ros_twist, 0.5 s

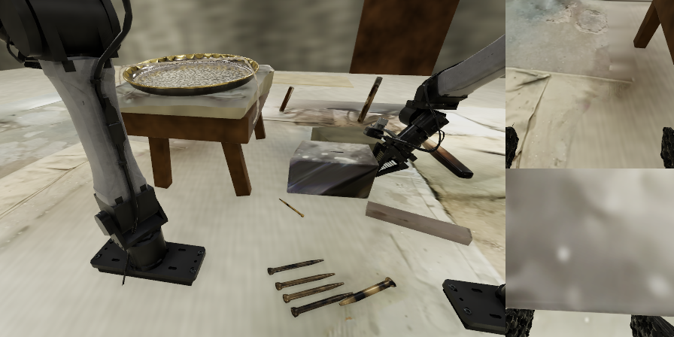R 347 -180 63, -12 61 -79, 98 -8 -20, 66. L 274 586 312, 83 1 -56, 0 -100 -1, 94. Camera -254 80 385, 85 12 -51, 15 -99 1

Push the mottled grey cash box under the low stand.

right_twist: {linear: {x: 0.004, y: 0.035, z: -0.001}, angular: {x: 0.05, y: 0.00, z: 0.00}}
right_gripper: {position: 0.064}
left_twist: {linear: {x: 0.000, y: 0.000, z: 0.000}, angular: {x: 0.00, y: 0.00, z: 0.00}}
left_gripper: {position: 0.094}
